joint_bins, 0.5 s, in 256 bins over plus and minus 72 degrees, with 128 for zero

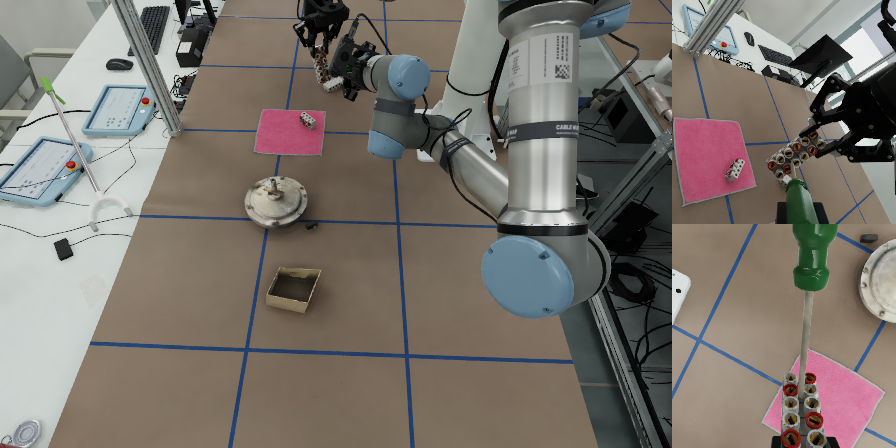R joints 34 -14 87 -129 110 306, 451 74 368, 2 -8 -100, 89 46 -2, 36. L joints -40 -85 -129 -159 -105 -76, 374 223 408, 39 -79 -48, -37 -61 70, 23. Camera 371 1118 1002, 2 -58 -81, -100 -3 0

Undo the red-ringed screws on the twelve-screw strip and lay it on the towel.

129 129 127 128 128 127 0 129 128 128 128 129 218 0
